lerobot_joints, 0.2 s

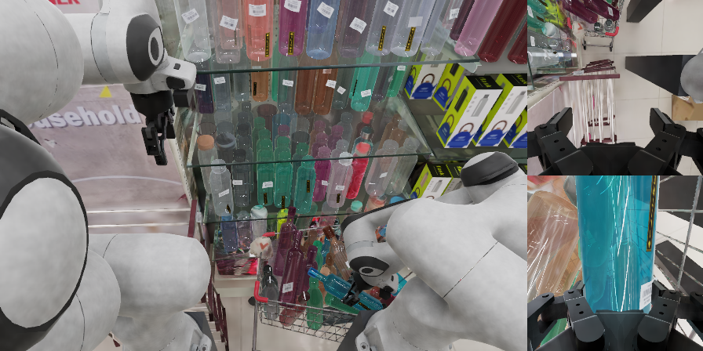R joints -54 97 28 -117 42 204 -22, 266 -252 -367, 0 33 -94, -92 37 13, 61. L joints 0 -39 0 -155 0 112 46, 316 252 280, -7 -1 -100, -100 0 7, 85. Camera -215 48 768, 68 -1 -74, -1 -100 0
{"right_j1.pos": -53.7, "right_j2.pos": 97.0, "right_j3.pos": 27.6, "right_j4.pos": -117.4, "right_j5.pos": 42.2, "right_j6.pos": 204.1, "right_j7.pos": -22.3, "right_grip.pos": 72, "left_j1.pos": 0.5, "left_j2.pos": -39.4, "left_j3.pos": 0.4, "left_j4.pos": -154.7, "left_j5.pos": -0.4, "left_j6.pos": 111.5, "left_j7.pos": 46.1, "left_grip.pos": 100}

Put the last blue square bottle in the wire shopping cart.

{"right_j1.pos": -53.5, "right_j2.pos": 96.6, "right_j3.pos": 27.5, "right_j4.pos": -117.6, "right_j5.pos": 42.4, "right_j6.pos": 203.5, "right_j7.pos": -22.7, "right_grip.pos": 100, "left_j1.pos": 0.5, "left_j2.pos": -39.4, "left_j3.pos": 0.4, "left_j4.pos": -154.7, "left_j5.pos": -0.4, "left_j6.pos": 111.5, "left_j7.pos": 46.1, "left_grip.pos": 100}
